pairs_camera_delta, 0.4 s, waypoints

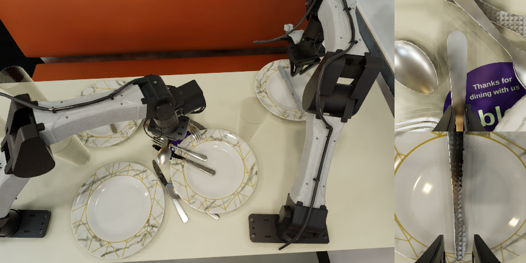R 316 -190 754, 2 50 87, 97 -22 10, 25. L -76 6 723, 2 30 95, 97 24 -9, 10. Camera 688, -2 -44 -90

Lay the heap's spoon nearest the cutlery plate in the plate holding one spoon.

R: rotation rx=+0.3 ry=+0.2 rz=+0.6 grip=+1 | L: position x=+7 y=-19 z=-31 rotation rx=+0.7 ry=+1.9 rz=-1.1 grip=-10
